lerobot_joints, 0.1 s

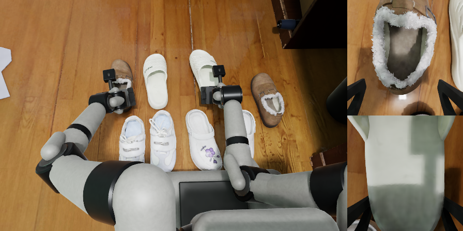R joints 9 -24 0 -86 -32 57 -14, 523 -56 62, 47 13 -87, 10 -99 -10, 81. L joints -29 43 -48 -68 77 23 15, 498 318 90, 50 1 -86, 14 -99 7, 89. Camera 50 128 988, 38 -2 -92, -3 -100 1
{"right_j1.pos": 8.7, "right_j2.pos": -24.4, "right_j3.pos": 0.3, "right_j4.pos": -86.3, "right_j5.pos": -32.2, "right_j6.pos": 56.5, "right_j7.pos": -13.8, "right_grip.pos": 90, "left_j1.pos": -28.7, "left_j2.pos": 42.8, "left_j3.pos": -47.9, "left_j4.pos": -68.0, "left_j5.pos": 77.3, "left_j6.pos": 22.5, "left_j7.pos": 14.8, "left_grip.pos": 99}

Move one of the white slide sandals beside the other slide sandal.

{"right_j1.pos": 8.2, "right_j2.pos": -33.1, "right_j3.pos": 2.4, "right_j4.pos": -77.1, "right_j5.pos": -31.5, "right_j6.pos": 49.2, "right_j7.pos": -6.3, "right_grip.pos": 44, "left_j1.pos": -28.7, "left_j2.pos": 42.8, "left_j3.pos": -47.9, "left_j4.pos": -68.0, "left_j5.pos": 77.3, "left_j6.pos": 22.5, "left_j7.pos": 14.8, "left_grip.pos": 100}
